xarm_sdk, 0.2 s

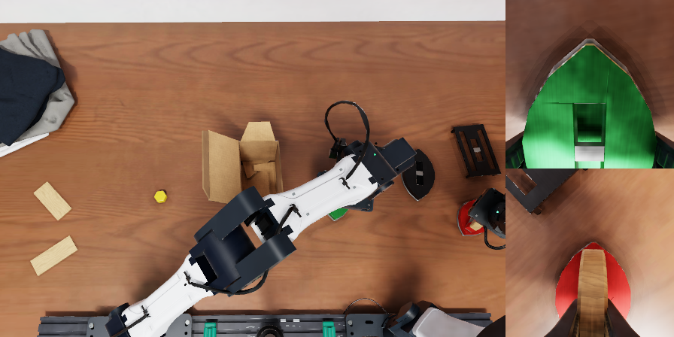R 232 -457 61, 34 -28 -90, -62 -78 1, 16. L 276 -156 22, 12 -1 -99, -14 -99 -1, 70. Camera 61 32 795, 34 0 -94, 0 -100 0
right.set_servo_cartesian([232.2, -456.8, 61.5, 179.6, -26.3, -38.2])
right.set_gripper_position(140)
left.set_servo_cartesian([276.0, -156.1, 21.9, -179.4, -7.0, -8.3])
left.set_gripper_position(621)

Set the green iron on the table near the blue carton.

right.set_gripper_position(0)
left.set_servo_cartesian([275.6, -155.4, 15.0, -179.4, -6.9, -8.4])
left.set_gripper_position(491)
